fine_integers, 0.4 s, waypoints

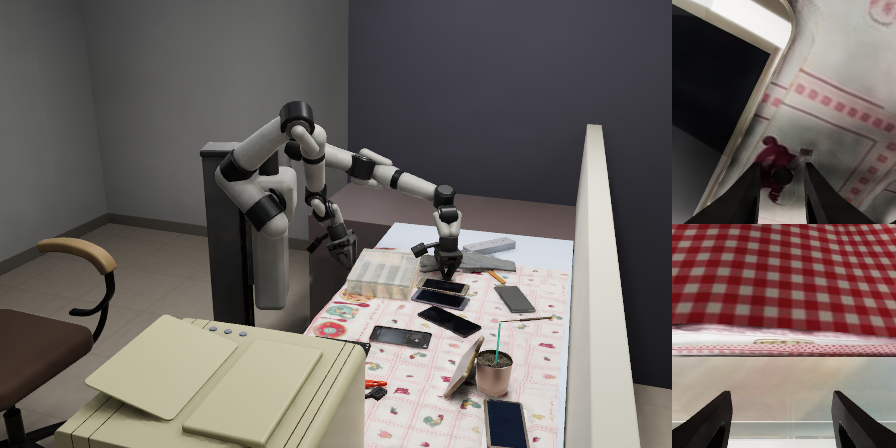R 273 -16 47, 38 -9 -92, 23 97 0, 50. L 565 -26 12, 1 0 -100, -12 99 0, 22. Base. Camera 269 -1808 829, -2 94 -34, 100 2 0
27303,-1567,4718,3147,27191,-657,5046,56532,-2580,1192,-1855,31281,54,2200,0,0,0

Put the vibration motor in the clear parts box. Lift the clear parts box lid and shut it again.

27634,-1670,4748,3173,27193,-679,4911,56545,-2579,1191,-1870,31283,51,2036,-13,5,-3
